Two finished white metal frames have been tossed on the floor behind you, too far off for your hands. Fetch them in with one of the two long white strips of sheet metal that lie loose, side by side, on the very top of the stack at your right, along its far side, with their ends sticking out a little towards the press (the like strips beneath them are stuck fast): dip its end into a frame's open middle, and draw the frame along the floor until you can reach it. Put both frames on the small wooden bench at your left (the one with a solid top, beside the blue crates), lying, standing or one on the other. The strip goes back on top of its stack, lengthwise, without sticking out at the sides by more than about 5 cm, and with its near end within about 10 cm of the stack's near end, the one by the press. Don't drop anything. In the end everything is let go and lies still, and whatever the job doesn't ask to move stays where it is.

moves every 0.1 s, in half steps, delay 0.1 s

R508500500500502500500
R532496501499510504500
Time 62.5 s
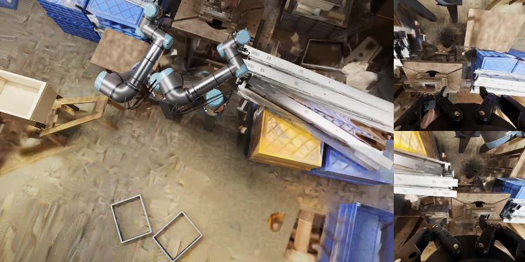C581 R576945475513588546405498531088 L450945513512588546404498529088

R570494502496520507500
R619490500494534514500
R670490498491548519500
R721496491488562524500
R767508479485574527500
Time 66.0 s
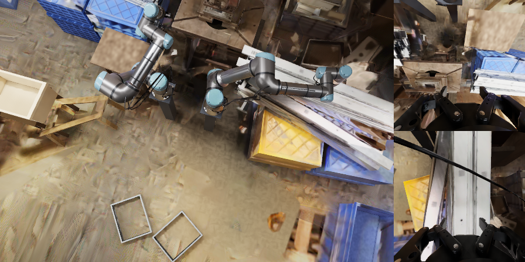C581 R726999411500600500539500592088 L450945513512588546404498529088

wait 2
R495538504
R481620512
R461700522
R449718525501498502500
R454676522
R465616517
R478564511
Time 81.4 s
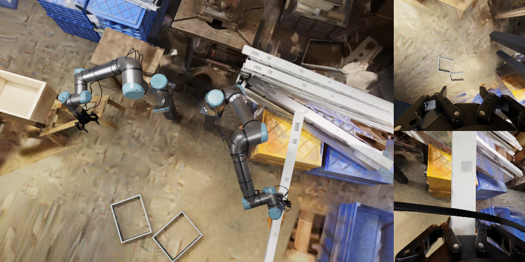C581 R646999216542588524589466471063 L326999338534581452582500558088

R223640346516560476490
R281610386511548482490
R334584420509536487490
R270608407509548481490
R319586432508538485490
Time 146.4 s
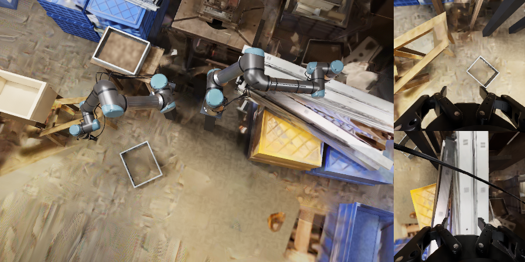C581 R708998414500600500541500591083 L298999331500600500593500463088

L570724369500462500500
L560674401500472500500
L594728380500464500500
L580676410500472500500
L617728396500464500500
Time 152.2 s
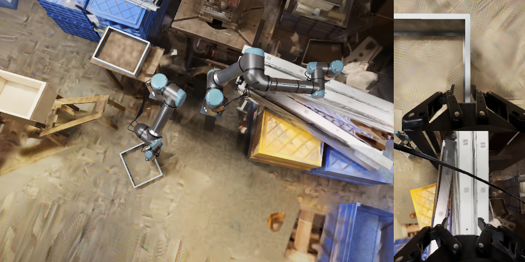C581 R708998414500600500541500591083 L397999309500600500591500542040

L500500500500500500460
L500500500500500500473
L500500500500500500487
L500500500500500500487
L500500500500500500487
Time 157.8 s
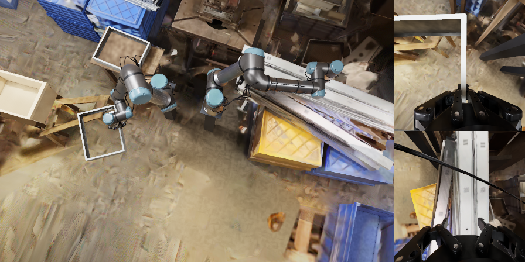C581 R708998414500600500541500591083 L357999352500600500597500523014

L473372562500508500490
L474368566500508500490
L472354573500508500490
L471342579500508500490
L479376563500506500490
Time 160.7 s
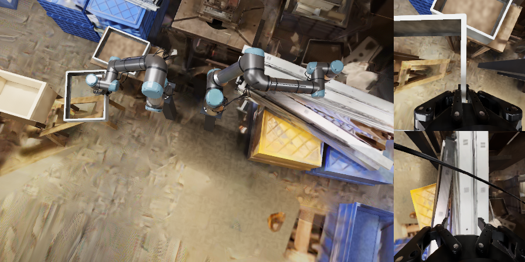C581 R708998414500600500541500591083 L339999411500600500600500499014

L535536738500528500490
L559540762500530500490
L556532709500524500490
L580534714500526500490
L602536712498526501490
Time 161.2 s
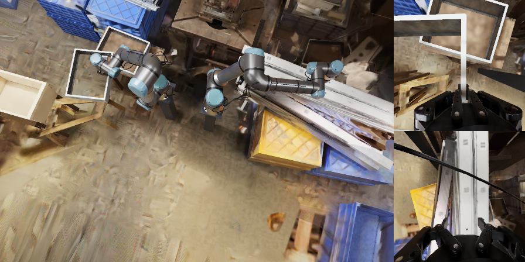C581 R708998414500600500541500591083 L345999445500600501599500486014

L628538721498530501490
L607532671498524501490
L622530664499524498490
L632530649499524498490
L644530643499524498490
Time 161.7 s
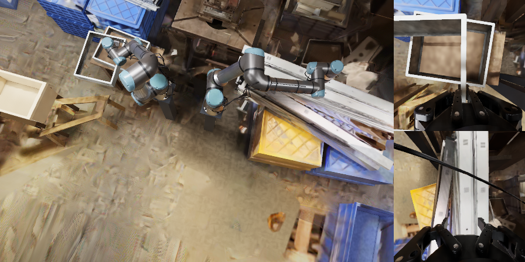C581 R708998414500600500541500591083 L361999474500600500596500473014

L649530631500524500490
L641526611500520500490
L619522586498518501490
L590518559498512501490
L558512535498508501490
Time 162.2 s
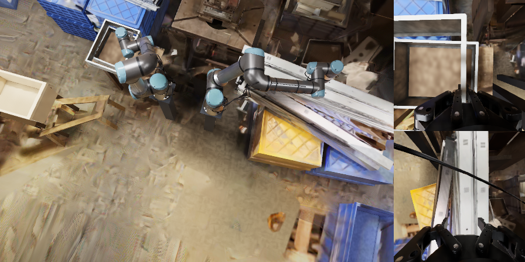C581 R708998414500600500541500591083 L381999492500600500593500462014

L534508517
L517506508
L509504502
L504504499
L501504498
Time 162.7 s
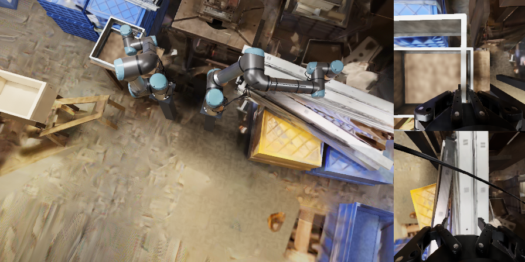C581 R708998414500600500541500591083 L386999495500600500592500460014

hold
hold
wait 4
L499516502
L499546502
L500562500
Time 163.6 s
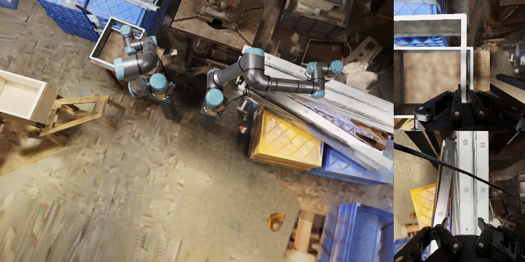C581 R708998414500600500541500591083 L386999494500600500592500460014

L500554500
L499540498
L499522498
L501512498
L501506498
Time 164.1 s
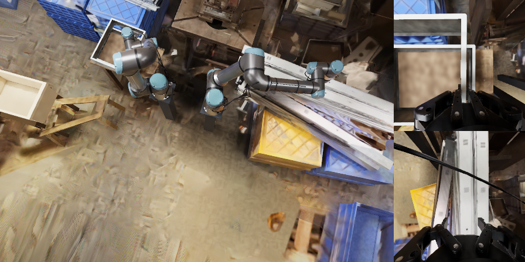C581 R708998414500600500541500591083 L386999494500600500592500460014

hold
hold
hold
L500500500500500500537
L500500500500500500537
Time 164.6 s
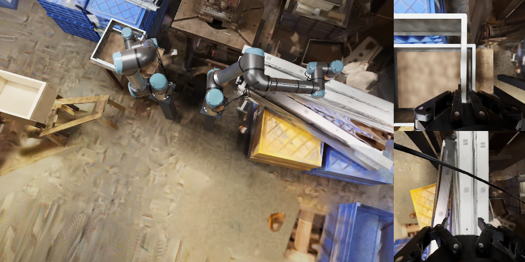C581 R708998414500600500541500591083 L386999494500600500592500460013

L501500502500500500537
L501498502500500500537
L501498502500500500530
L501498502500500500515
hold
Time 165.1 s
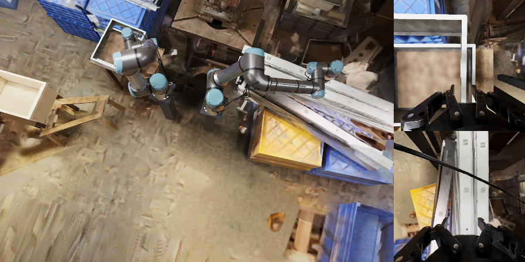C581 R708998414500600500541500591083 L386999494500600500592500460050

hold
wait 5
L499458498
L499416498
L499376498500500500512
L499350498500500500512
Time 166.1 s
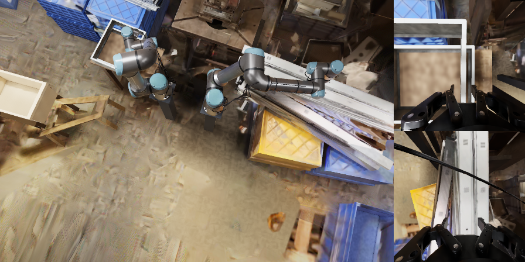C581 R708998414500600500541500591083 L386999494500600500592500460050

L499334498500500500525
L499328498500500500525
L499324496500500500529
L501324496500500500525
L501366496500500500517
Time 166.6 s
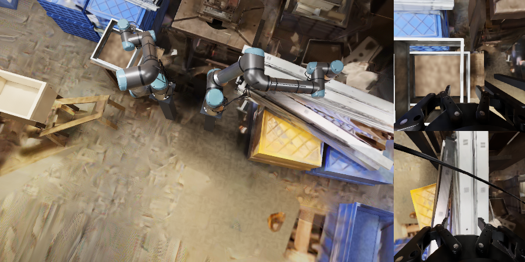C581 R708998414500600500541500591083 L386999495500600500592500460075

L501408496500500500512
L499448496500500500505
L499474498
L499490498
hold
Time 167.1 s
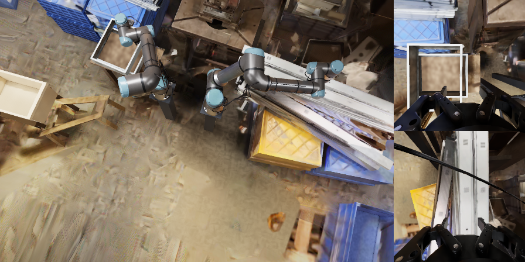C581 R708998414500600500541500591083 L386999494500600500592500460087

L500508500
L498510501
L499510502
L500510500
L500508500
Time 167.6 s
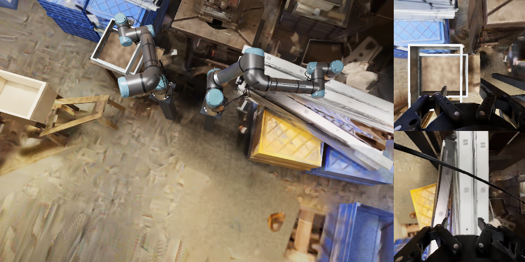C581 R708998414500600500541500591083 L385999494500600500592500460087

L500504500
L500502500
hold
hold
hold
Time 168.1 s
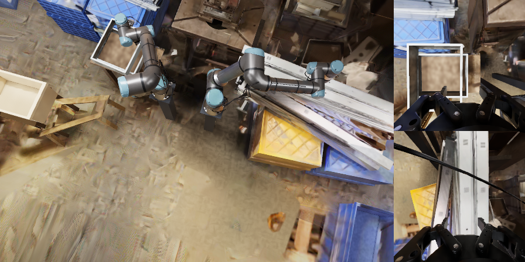C581 R708998414500600500541500591083 L385999494500600500592500460087

hold
hold
hold
hold
hold
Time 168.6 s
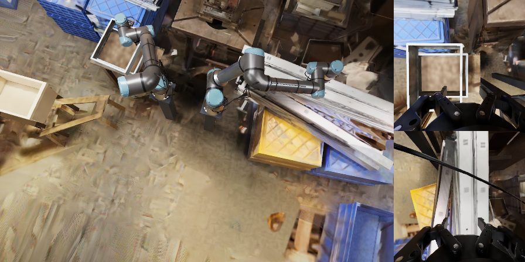C581 R708998414500600500541500591083 L386999494500600500592500460087

hold
hold
hold
hold
hold
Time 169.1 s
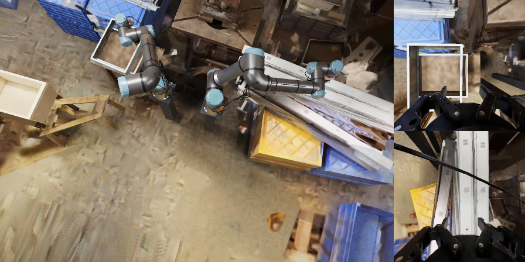C581 R708998414500600500541500591083 L386999494500600500592500460087

done
